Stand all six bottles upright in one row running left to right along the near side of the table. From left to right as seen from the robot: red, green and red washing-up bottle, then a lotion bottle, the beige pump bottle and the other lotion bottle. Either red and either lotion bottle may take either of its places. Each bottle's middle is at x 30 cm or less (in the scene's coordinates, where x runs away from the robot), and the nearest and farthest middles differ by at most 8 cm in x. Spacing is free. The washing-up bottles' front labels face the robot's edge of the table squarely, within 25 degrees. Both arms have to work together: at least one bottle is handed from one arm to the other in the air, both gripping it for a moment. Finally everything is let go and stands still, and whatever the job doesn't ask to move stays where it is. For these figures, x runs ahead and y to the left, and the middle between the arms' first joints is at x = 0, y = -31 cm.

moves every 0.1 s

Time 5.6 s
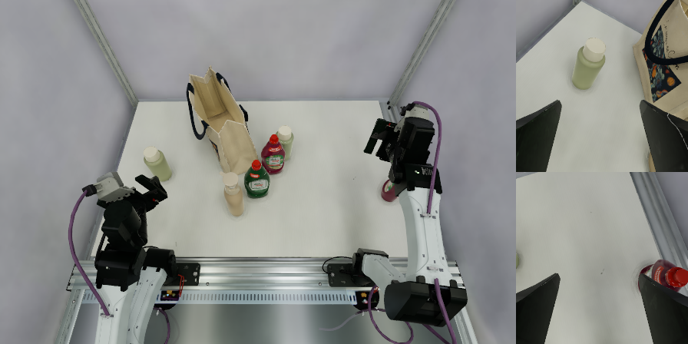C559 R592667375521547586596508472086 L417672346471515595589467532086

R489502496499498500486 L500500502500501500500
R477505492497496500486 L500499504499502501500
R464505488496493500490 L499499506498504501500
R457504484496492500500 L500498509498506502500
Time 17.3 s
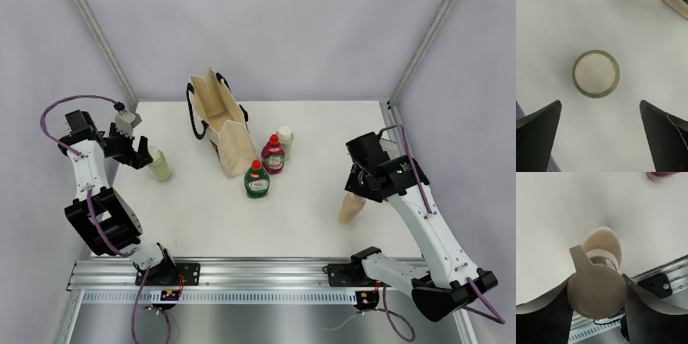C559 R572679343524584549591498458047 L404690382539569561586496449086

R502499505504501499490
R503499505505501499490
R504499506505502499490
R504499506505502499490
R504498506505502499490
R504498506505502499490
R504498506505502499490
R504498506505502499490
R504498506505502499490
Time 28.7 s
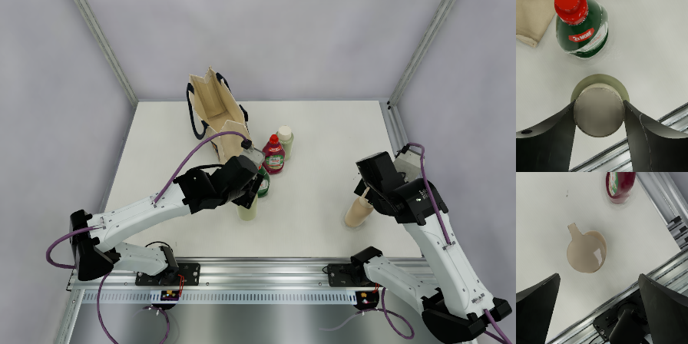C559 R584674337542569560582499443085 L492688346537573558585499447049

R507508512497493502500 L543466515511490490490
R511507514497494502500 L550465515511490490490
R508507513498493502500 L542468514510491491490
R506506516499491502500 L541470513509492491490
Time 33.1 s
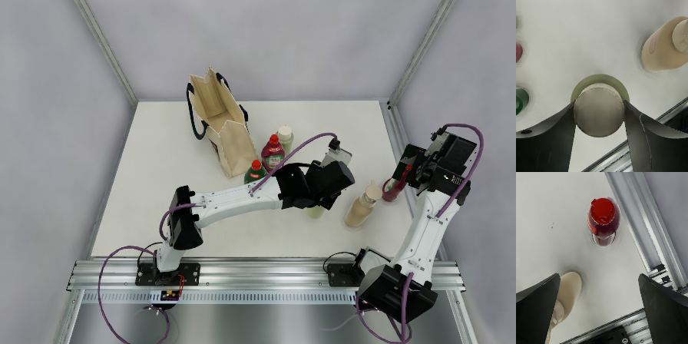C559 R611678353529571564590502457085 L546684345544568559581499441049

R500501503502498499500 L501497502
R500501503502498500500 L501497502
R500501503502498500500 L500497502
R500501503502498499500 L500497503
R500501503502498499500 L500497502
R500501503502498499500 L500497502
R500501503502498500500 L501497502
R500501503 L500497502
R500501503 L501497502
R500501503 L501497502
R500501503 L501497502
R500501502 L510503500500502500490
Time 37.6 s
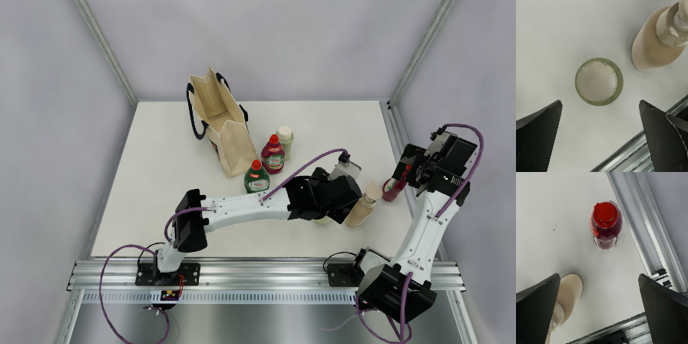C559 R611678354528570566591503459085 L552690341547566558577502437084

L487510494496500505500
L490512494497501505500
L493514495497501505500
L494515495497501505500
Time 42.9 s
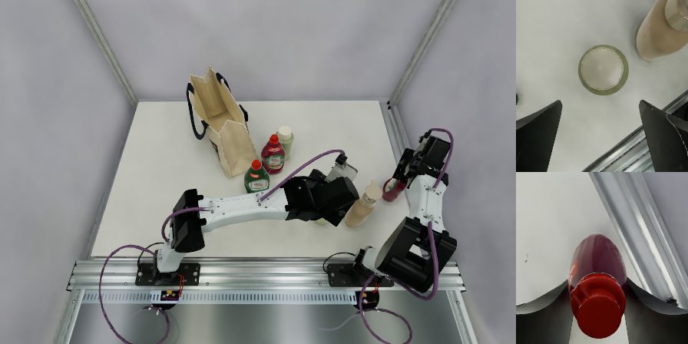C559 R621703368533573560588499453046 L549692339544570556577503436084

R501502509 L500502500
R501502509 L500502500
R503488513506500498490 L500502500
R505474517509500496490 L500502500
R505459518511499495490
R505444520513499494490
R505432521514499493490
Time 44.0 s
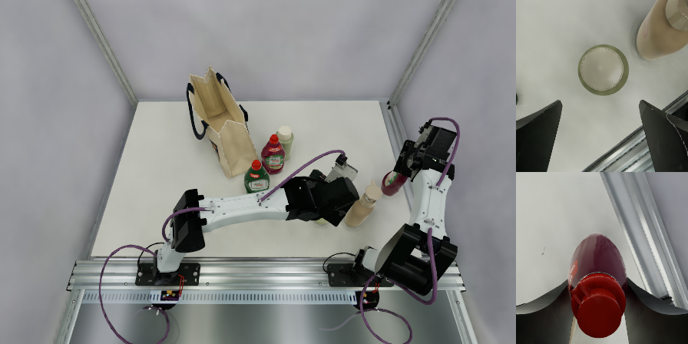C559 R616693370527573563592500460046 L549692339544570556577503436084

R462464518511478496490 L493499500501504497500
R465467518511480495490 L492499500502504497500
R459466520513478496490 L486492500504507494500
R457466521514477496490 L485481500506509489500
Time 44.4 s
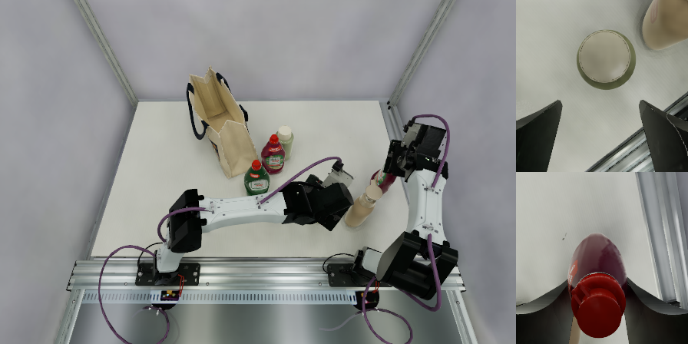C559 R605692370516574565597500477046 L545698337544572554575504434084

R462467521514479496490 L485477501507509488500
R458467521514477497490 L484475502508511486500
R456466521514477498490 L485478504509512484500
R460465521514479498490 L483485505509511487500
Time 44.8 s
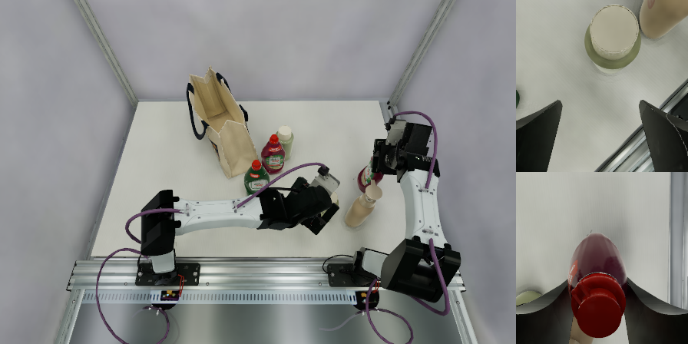C559 R593691372503574567600500496046 L538697335554566552569502427084

R455463522514477498490 L480485505510512486500
R454462523515477499490 L481482505511513484500
R457460524515478499490 L480485503510513485500
R454459524516477500490 L476485503511514484500
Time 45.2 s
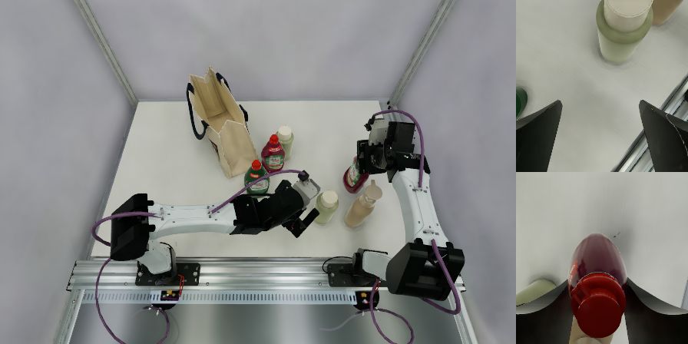C559 R581691373490574566599501515046 L529698335565558550561500421084

R452459524516477501490 L475485502511516482500
R455462523515479501490 L475488501511515484500
R451464520514477502490 L472488500511516484500
R450464518514476502490 L473486498512517482500
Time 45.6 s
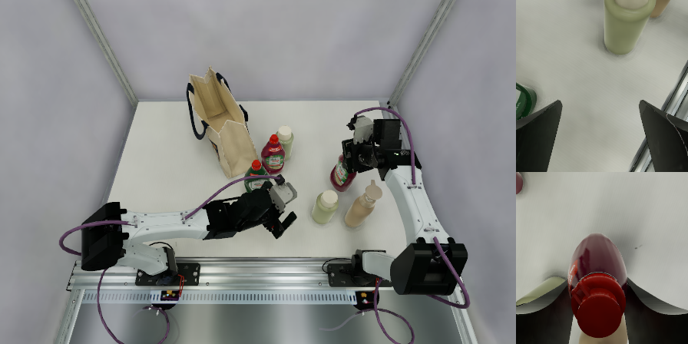C559 R570690374478574563595501532046 L518700335576548545551499414084

R454463517515478503490 L474490497511516484500
R451463515515477504490 L471492495511517484500
R450464513514477504490 L472491494512519483500
R452464513514478504490 L472494494511518485500
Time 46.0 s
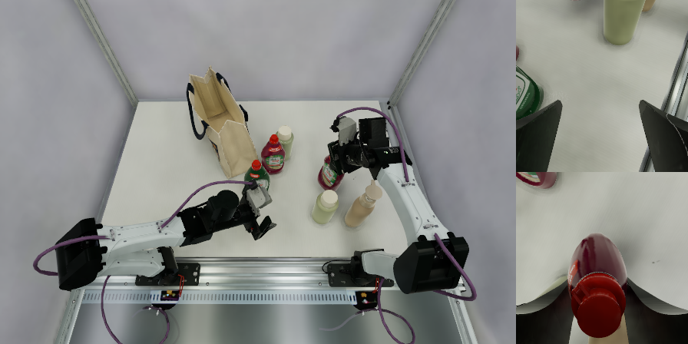C559 R559690373466574558587501549046 L506702334585536538541498409084

R450464509514477505490 L471495492511518485500
R453465507514477506490 L475493489511519485500
R457465506513479506490 L477496488510518487500
R461465507513481506490 L480497488509517489500
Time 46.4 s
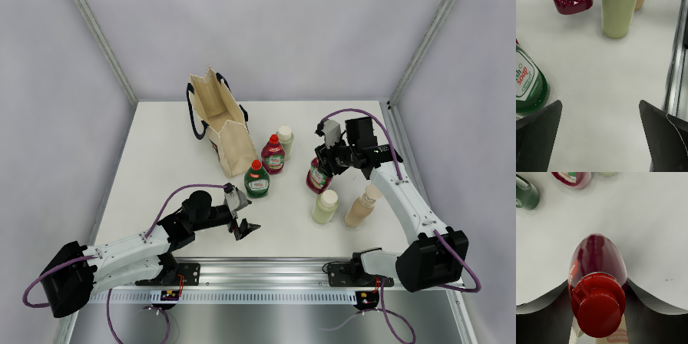C559 R549690370456574551577501563046 L496703334592525530531498405084

R465465508513484506490 L486496487508516491500
R469466508513486506490 L487497488507514492500
R472466509513488507490 L489498489507512494500
R478469511512491506490 L491498490506510495500
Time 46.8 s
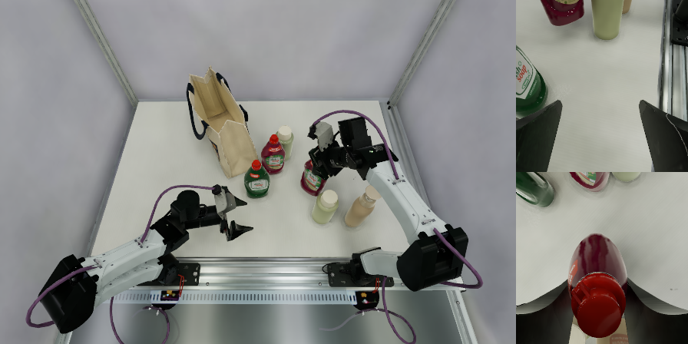C559 R545690368453574548572501570046 L492703333596518522523498403084

R483471513511493506490 L494499491506509496500
R486474513510495505490 L494500493506507496500
R488476513510496505490 L494502494505506497500
R490477513510496505490 L493502495505505497500
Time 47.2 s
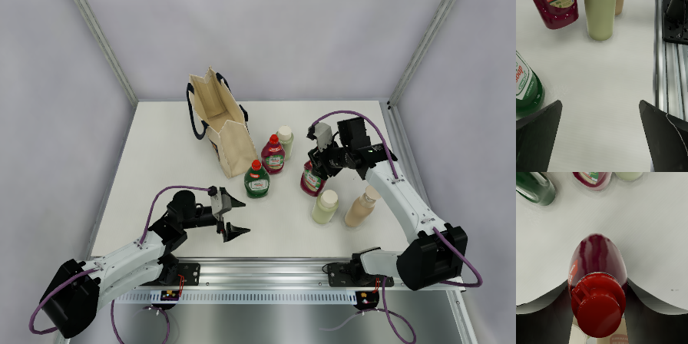C559 R544691368452574547571501570046 L490703332597516518519498402084

R489477514510496505490 L494501496505505497500
R489477513510496505490 L496500496505504498500
R489477513510496505490 L497500496505503498500
R489476513510496505490 L498500497505503498500
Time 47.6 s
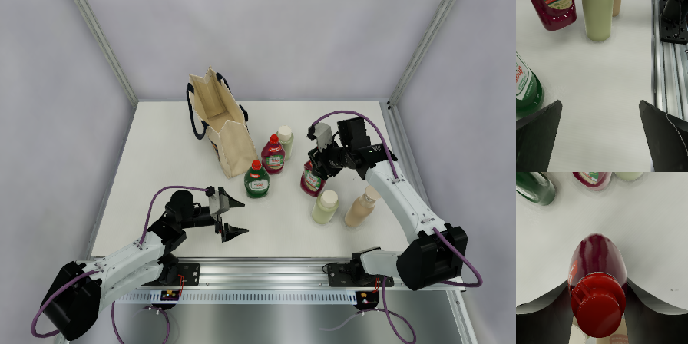C559 R544691368452574547571501570046 L490702331598514516517499401084

R489477513510497505490 L498501497505502499500
R489477513510497505490 L498502497504502499500
R489477513510497505490 L498501498504502499500
R489477513510497505490 L498503498504501499500
R489477513510497505490 L498503498504502499500
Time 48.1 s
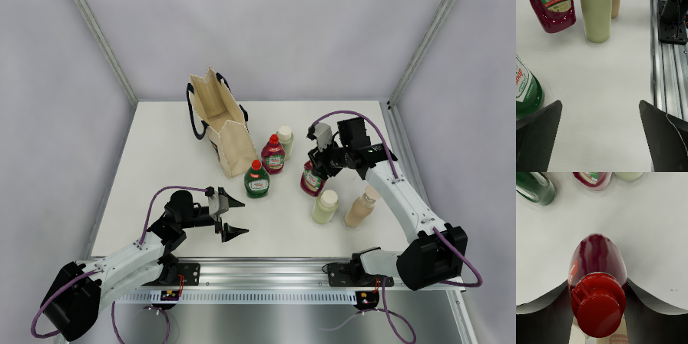C559 R544691368452574547571501570046 L490702331598514516516499401084

R489477513510497505490 L498502498504501499500
R489477513510497505490 L498502498504501499500
R490477513509497505490 L498501498504501499500
R490478512509497505490 L498502498504501499500
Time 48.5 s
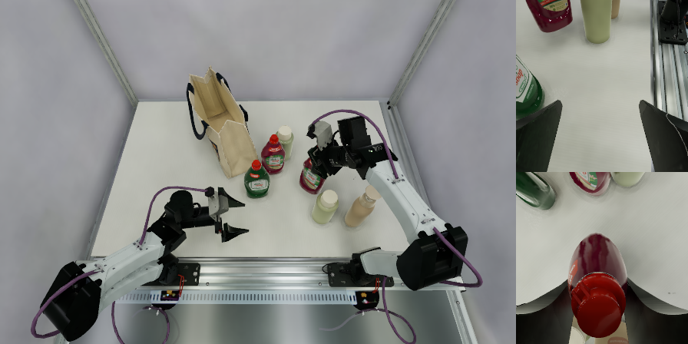C559 R544688370451572549571500571046 L490702331598513516516499401084

R492482509507497504490 L498503498503501500500
R494489505505498502490 L498503498503501500500
R496492503503498502490 L498503498503501500500
R496492503503498501490 L498504498503501500500
R497492503503498501490 L498504498503501500500
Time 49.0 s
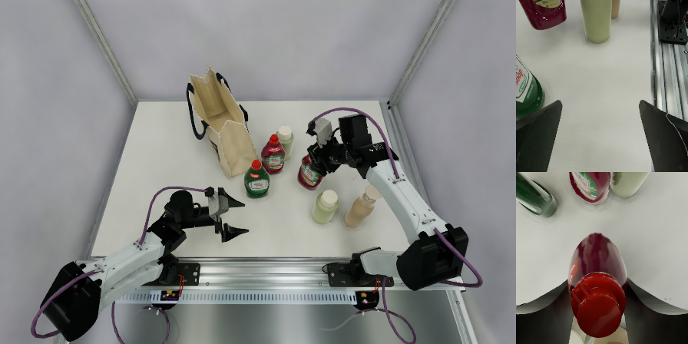C559 R543687371449570550570499572046 L490702331598513516516500401084

R497492503503499501490 L498503498503501500500
R497493503503499501490 L498502499503501500500
R497493503503499502490 L498502499503501499500
R497493503503499501490 L498503499
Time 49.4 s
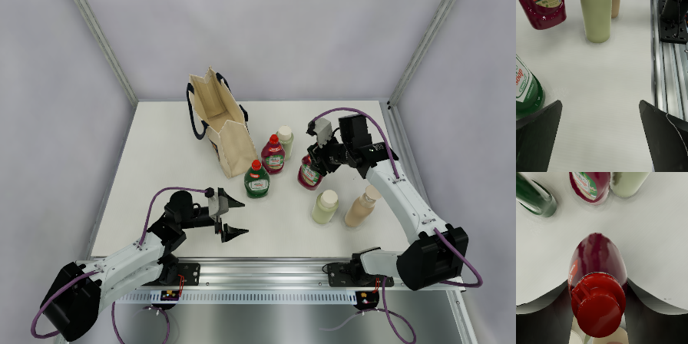C559 R543687371449570550570499572046 L490702331598513516516500401084

R497492503503499501490 L498502499
R497492503503499501490 L498501499
R497493503503499502490 L498500499503501499500
R497493503503499502490
R497493503503499501490
R497493503503499501490 L498501499
R497493503503499501490 L498501499
R497493503503499501490
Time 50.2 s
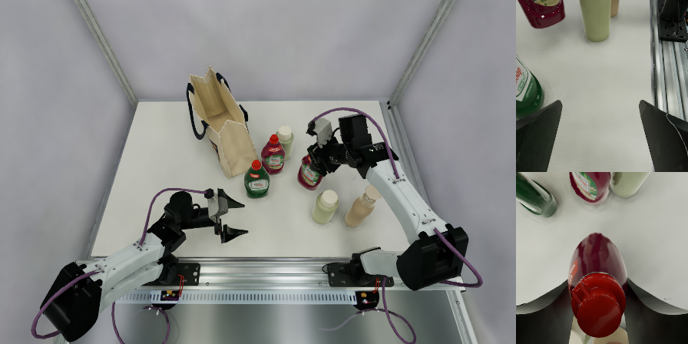C559 R543687371449570550570499572046 L489703331598513516516501401084

R497493503503499501490
R497493503503499501490
R497493503503499501490
R498494503
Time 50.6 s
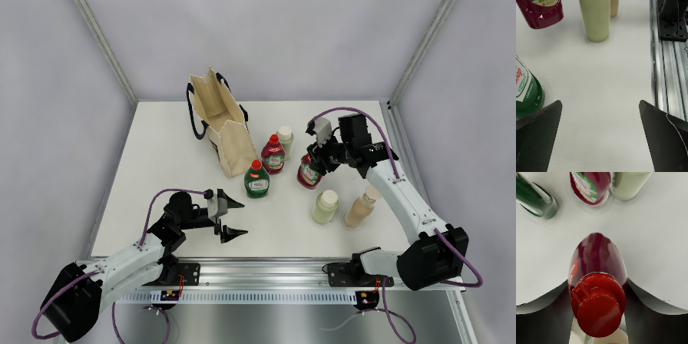C559 R542686371449569551569498572046 L489703331598513515515502401084

R499496502
R500498500
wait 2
R494503493498496500490
R487507487496492500490
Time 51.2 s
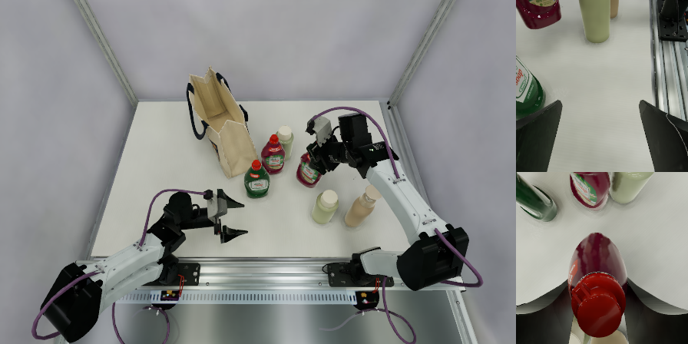C559 R541685372448568551568497573046 L489703331598512515515503401084

R477512477493486499490
R471517469491481498490
R478519471490484498490
R480522467489483497490
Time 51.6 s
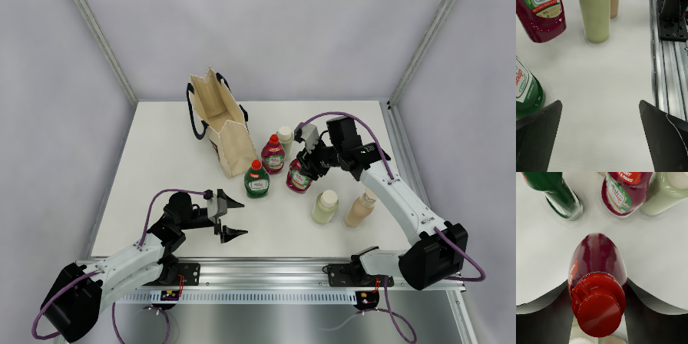C559 R532686366440569541555499583046 L489703331598512515515503401084

R481523464488482496490
R484522466489484496490
R480521461489481496490
R479518458490479497490
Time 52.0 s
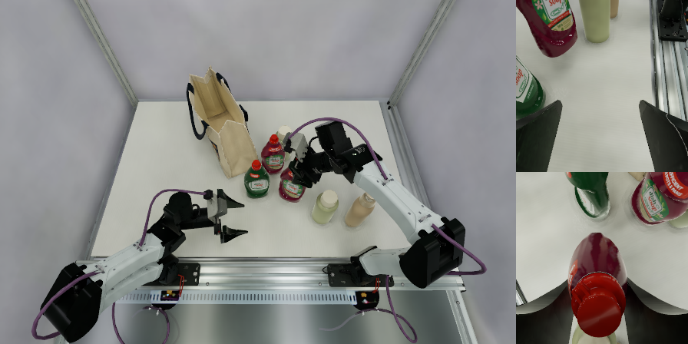C559 R525688358435571528540500592046 L489703331598512515515503401084

R484516465491482497490
R482514461491480497490
R482512459492479497490
R487511465493483497490
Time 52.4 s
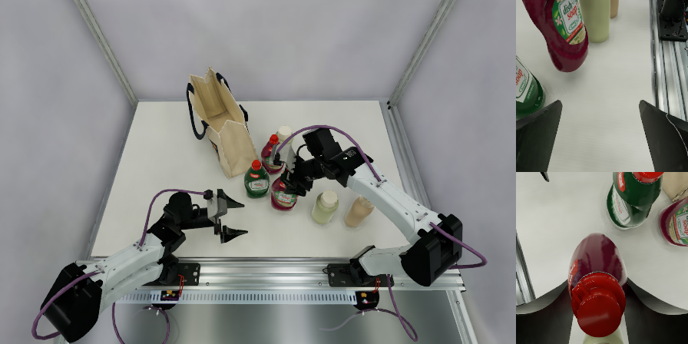C559 R518689350431571514521500598046 L489703331598512515515503401084

R485509460492480498490
R486510461492480497490
R490510465492483496490
R491512464491482496490
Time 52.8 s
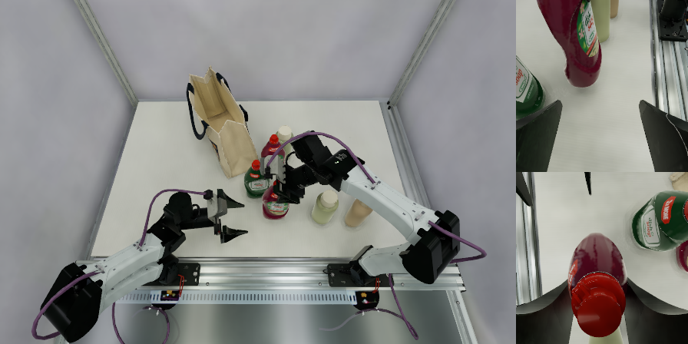C559 R511689342429570502502500600046 L489703331598512515515503401084

R495512467491484496490
R496513468491485495490
R499512473491489495490
R501511474491490495490
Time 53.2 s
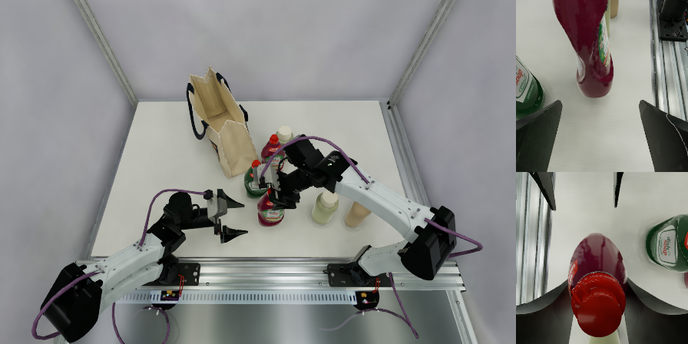C559 R508689337429570493489499599046 L489703331598512515515503401084

R503511477491491495490
R503511477491492495490
R504512479490493495490
R506511485492497495490
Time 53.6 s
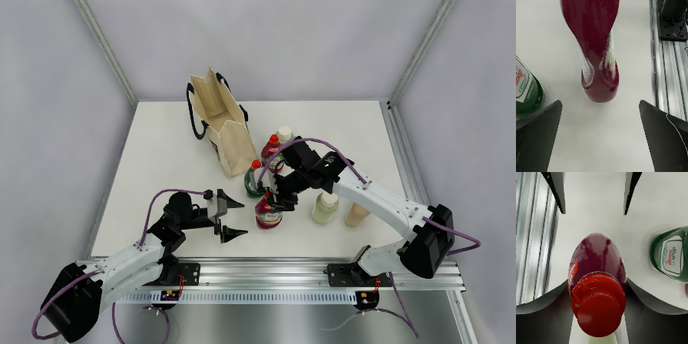C559 R506689335430570489483499599046 L489703331598512515515503401084

R508510490493499495490
R508509494495501495490
R508509497496501496490
R508509497496501496490
R508509496496501496490
R508509496496501496490
R508509496496501495490
R509509496495501495490
R509509496495501495490
R509509496495502495490
R509509496495502495490
R509509496495502495490
R509509496495502495490
R509509496495502495490
R509509495495501495490
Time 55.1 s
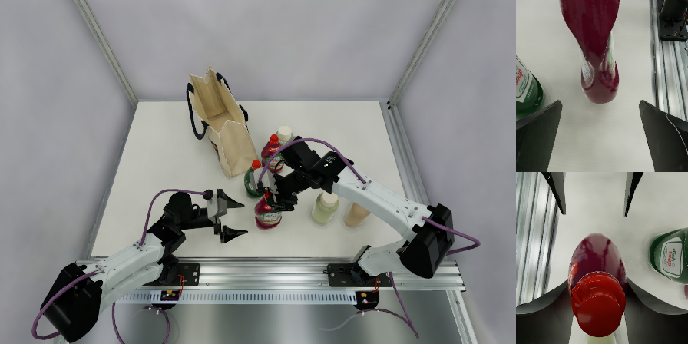C559 R506689335430570489483499599046 L489703331598512515515503401084

R508509495496501495490
R507508495496501496490
R505507496497501497490
R505507497497501497490
R505507496497500497490
R505507497497501497490
R505507496497501497490
R505507496497500497490
R505507496497500497490
R505507497497501497490
R505507496497501497490
R505507496497501497490
R505507496497500497490 L504503500498497500500
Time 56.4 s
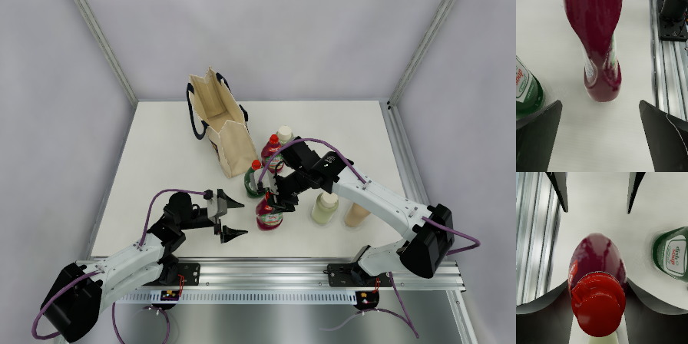C559 R507690334430571488483500599046 L489703331598512515515503401084

R505507497497501497490 L508506500497494501500
R505507497497501497490 L522504504497492500500
R505507496497500497490 L534497509499491498500
R505507496497500497490 L532493514500491497500
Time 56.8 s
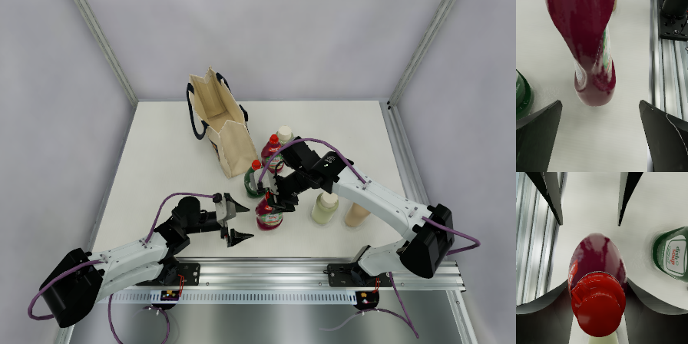C559 R507690334430571488483500599046 L495708328597518517517498402084

R505507496497500497490 L532488520501490496500
R505507496497501497490 L531476523504491492500
R505507496497501497490 L534468522506493490500
R505507497497501497490 L527472516506495491500
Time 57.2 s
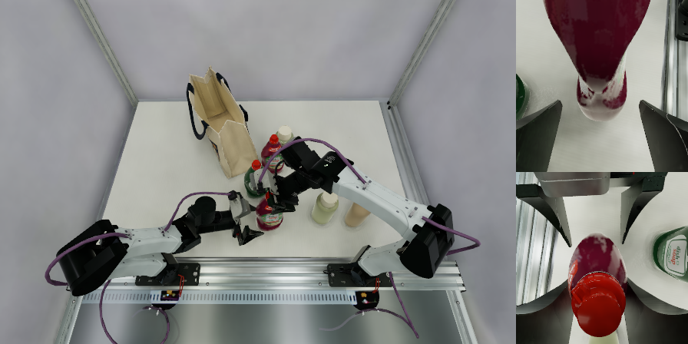C559 R507690334431571488483500599046 L501712332595522523524496403084

R504507497497500497490 L523474512505497491500
R504507497497500497490 L521475510505498491500
R504507497497500497490 L522477509504499492500
R504506497497501498490 L521478507504499493500
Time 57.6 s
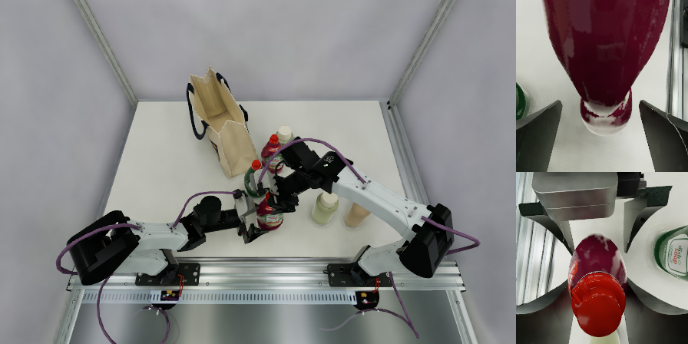C559 R507690334431571487483501599046 L505712334595521524526497403084

R504505497498501498490 L520477507504499493500
R503505498 L520477507504499493500
R503505498 L518479506504500493500
R503505498 L516479505503500493460
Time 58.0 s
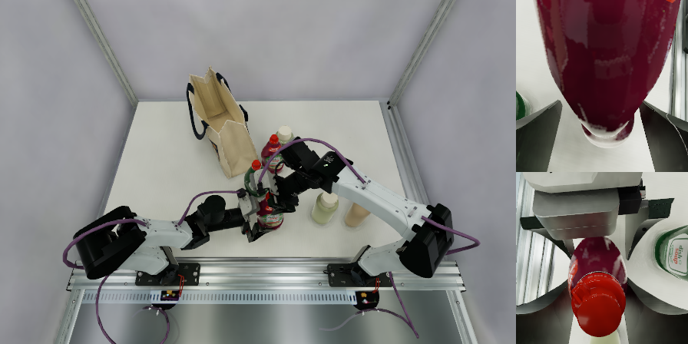C559 R507690334431571487483501599046 L507711335595520525526498404079

R503505498 L514479504503500493460
R503505498 L513478504503500493460
R504505495497500498490 L512478507504499493460
R504505495497500498490 L513478506504499493460
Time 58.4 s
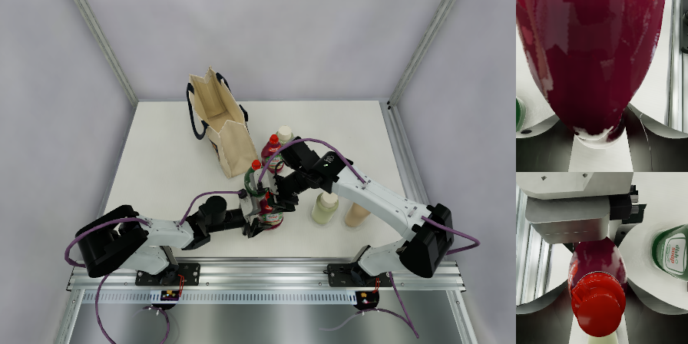C559 R507690335431572489483500599046 L508712334595520524525497403050

R504505495497500498490 L513477506504499493460
R503505495497500498490 L513477506504499493460
R503505495497500498490 L513477507504499493490
R503504495497500498490 L513477508504499493490
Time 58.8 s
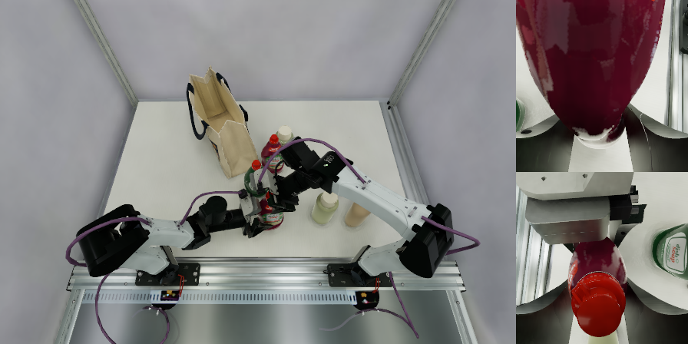C559 R507690335431572489484500599046 L508712334595520524525496403050

R503504495497500499490 L512477508504499493490
R503504496497500499490 L512477507505499493490
R502504496497500499490 L512477507505499493490
R502504495497500499490 L512477507505499493490
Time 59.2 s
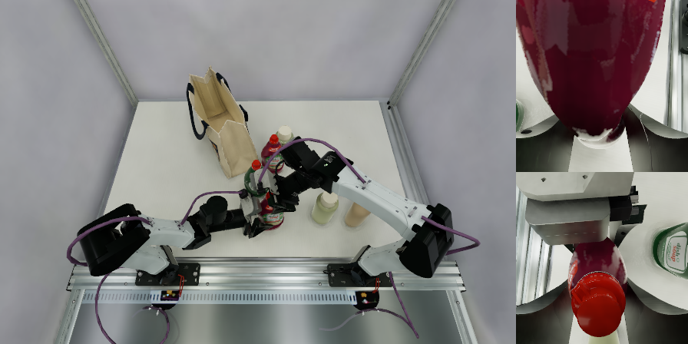C559 R507690335432572489484500599046 L509712334595520524525496403050

R502504495497500499490 L512477507505499493490
R502504495497500499490 L512477507505499493490
R502504495497500499490 L511477507505499493490
R501504495 L510477507505498493490
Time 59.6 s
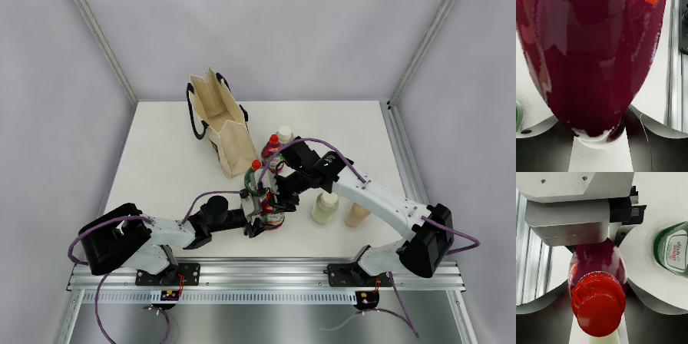C559 R508690335432572489484500599046 L509712334595521523525496403050

R501503496 L509477508505498493490
R501503496 L509477507505498493490
R501503496 L509477508505498493490
R501503496 L509477508505498493490
R501503496 L509477508505498493490
R501503497 L509477508505498493490
R501503497 L509477508505498493490
R501503497 L509477508505498493490
R501503497 L508477508505498493490
R501503497 L507477508505498493490
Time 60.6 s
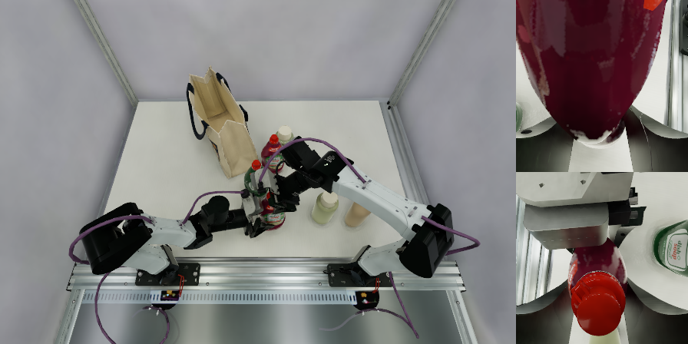C559 R508691335432573489484501599046 L510712334595521524525496403050

R500503497 L506478507505499493490
R500503497 L506478507505499493490
R500503497 L506478506505499493490
R500503496 L507478506505499493490
R500503497 L507478506505499493490
R500503497 L506478506505499493490
R500503497 L506478506505499493490
R500503497 L506478506505499493490
R500503496 L506478506505500493490
R500503497 L506478506505500493490
R500503497 L500500500500500500490
R500503497
R500503497
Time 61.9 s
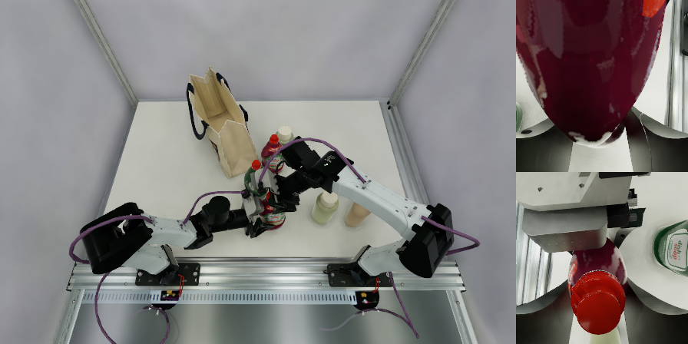C559 R508691335432572489484501599046 L510712334595521524526496403049

R500502497
R500502497
R500501497 L500498501
R500501497 L500498501
R503505496497500498540 L502489502503500496490
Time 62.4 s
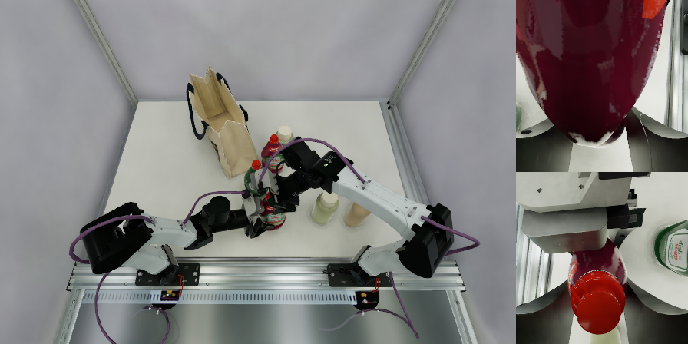C559 R508691335432572488485501599046 L510713334595522524526496403049

R506510495496500495540 L505480504504500494490
R509513494495501493538 L507471505506500491490
R513518496497501490500 L509463503508502488490
R517508499499500491500 L509461501508503487490
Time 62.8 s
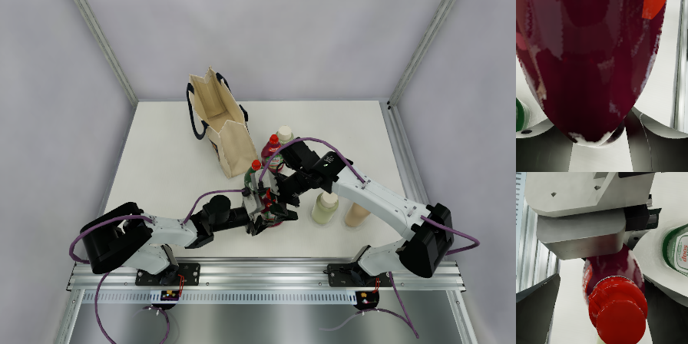C559 R508691332432572485485506599085 L510711336594520528529497404049

R518496502500499494500 L508460499509504487490
R523480505501499497500 L507462499508504488490
R526466507 L507464498507504488490
R525465507503498500500 L506467498507504489490
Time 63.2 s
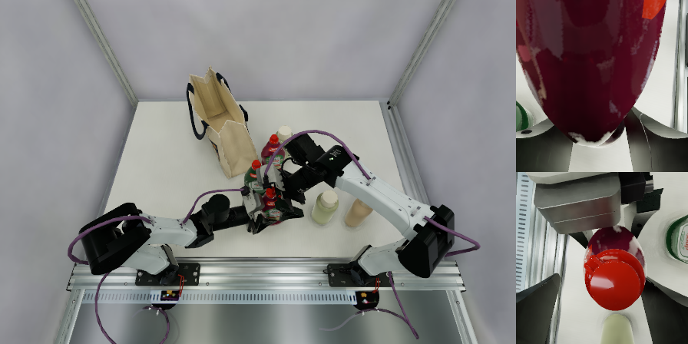C559 R512686333432571484487510599085 L511708337595516528529498404049

R526463505503497500500 L505470497506504490490
R529465503502496499500 L504473497506504491490
R531460503501496499500 L504473497506504491490
R528468515502498500500 L510470500508506490490
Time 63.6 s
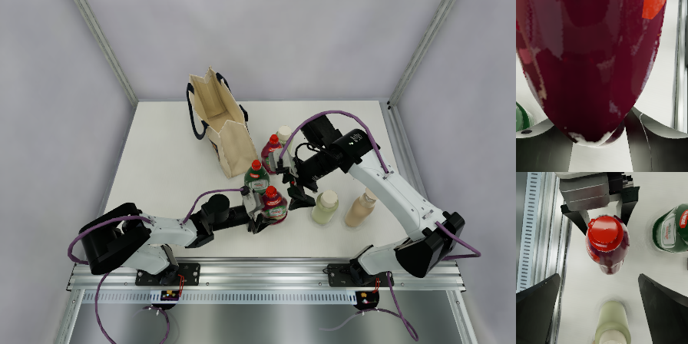C559 R518673336428568485487508599085 L511707337595516528529499404049

R525480525502500500500 L516466503510508489490
R521494526501501498500 L518465504511509488490
R516506530500502498500 L525471508511512489490
R511513533500504498500 L529479510511514491490
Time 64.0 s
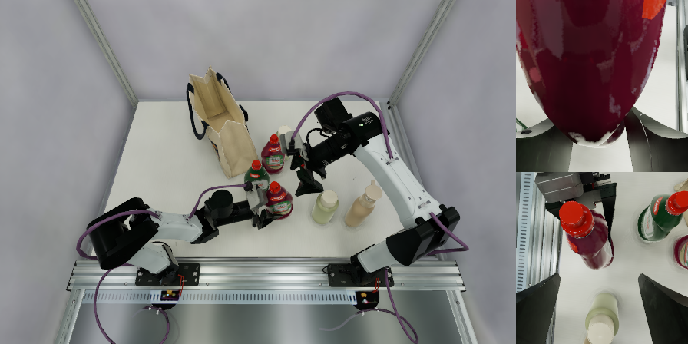C559 R523670345426566488492510599085 L517704340596510526526501403049

R510518539500506498500 L534484512512516492490
R508519546502508498500 L529489509512516493490
R506517551505508499500 L522491504512515492490
R505515553506508500500 L517494500511514492490
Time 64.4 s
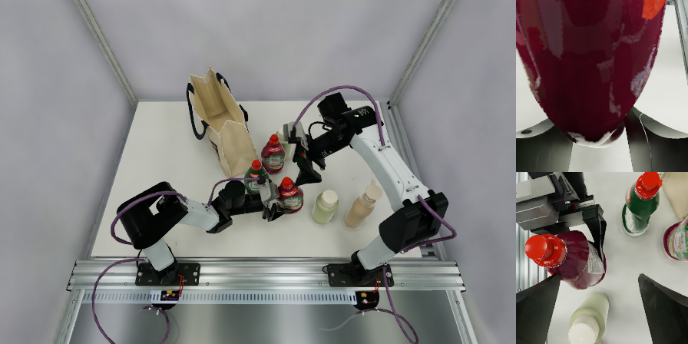C559 R524675356424565492501513599085 L525708346598509518518504402049

R505514554506509500500 L511497496509512492490
R505513556507509500500 L507498494508510493490
R505512557507509500500 L502497493508508493490
R506511557508510500500 L500495493508507494490
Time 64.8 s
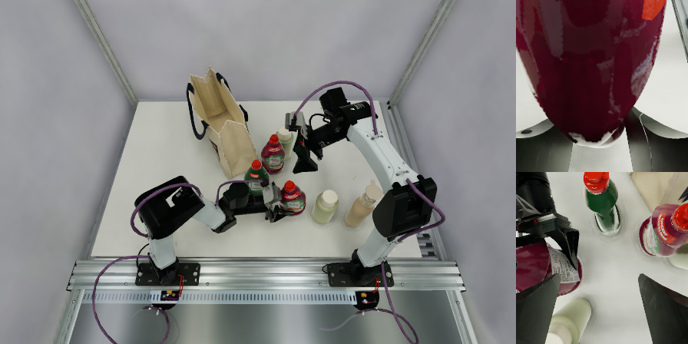C559 R525681370423563500510513599085 L527713346599508514513504401049

R507512557507510499500 L499495493507506494490
R508513557507511499500 L498497493506506495490
R508514558507511498500 L496503492504505497490
R509515558507511497500 L494509490501505500490
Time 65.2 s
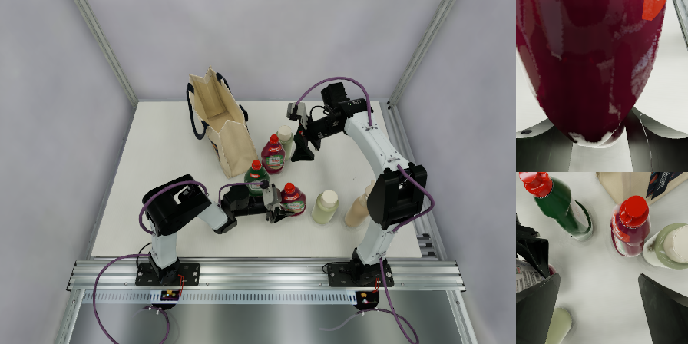C559 R526685384421561508519512597085 L528715346599507513513505401049

R510515558507512496500 L492513490500505502490
R511514559508512496500 L490519488498505504490
R513515560508513496500 L488525487496505506490
R513512551508511495500 L488524487496505506490
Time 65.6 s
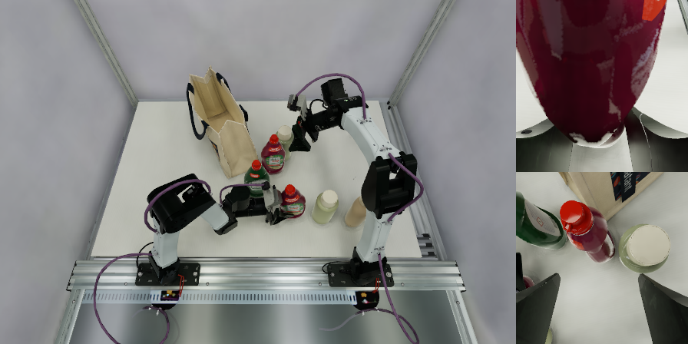C559 R526690397421559516528512595085 L527720346599511513513503401049

R512511546507510494500 L488519487497505505537
R512509542507510494500 L490512488498505503537
R509501534508507495500 L491508488499505502534
R509496526509505496500 L489516487497505505500
